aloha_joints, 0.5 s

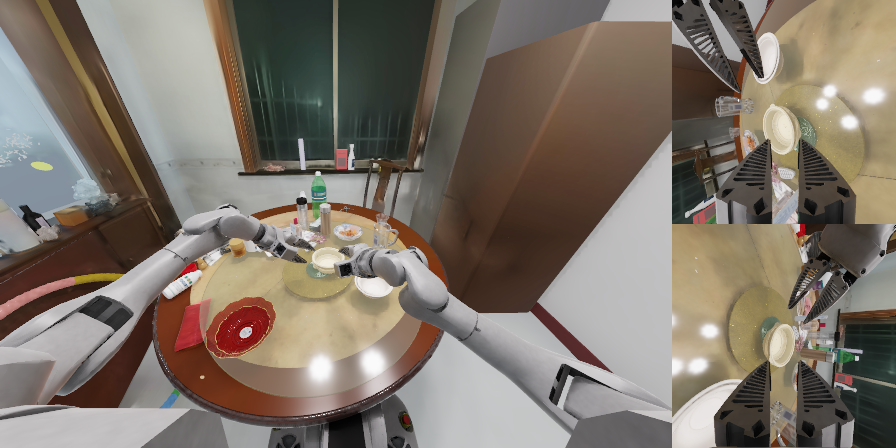R joints -54 -35 -45 -127 -64 -32 56, 448 0 156, 75 34 -57, 52 24 82, 49. L joints 41 46 25 -90 34 -33 -57, 494 143 137, 46 -51 -72, -44 57 -69, 49. Base. Camera -117 25 636, 86 0 -50, 1 -100 0
[0.716, 0.803, 0.428, -1.565, 0.598, -0.579, -0.995, 0.41, -0.942, -0.617, -0.790, -2.219, -1.111, -0.562, 0.983, 0.41, 0.000, 0.000, 0.000]

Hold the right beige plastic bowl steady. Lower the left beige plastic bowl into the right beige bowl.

[0.725, 0.831, 0.402, -1.608, 0.556, -0.568, -1.031, 0.42, -0.942, -0.622, -0.786, -2.241, -1.115, -0.569, 1.004, 0.42, 0.000, 0.000, 0.000]
